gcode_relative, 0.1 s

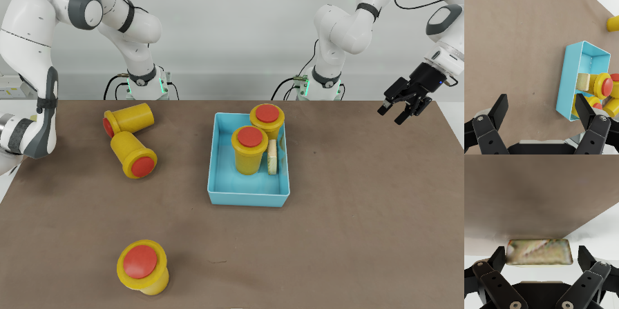R 366 -721 14, -80 -16 -57, 21 -98 -1, 88. L 493 426 246, 32 -50 -80, 12 -82 56, 88. Camera 1077 -23 868, -59 1 -81, 0 100 1

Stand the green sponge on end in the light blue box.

G4 P0
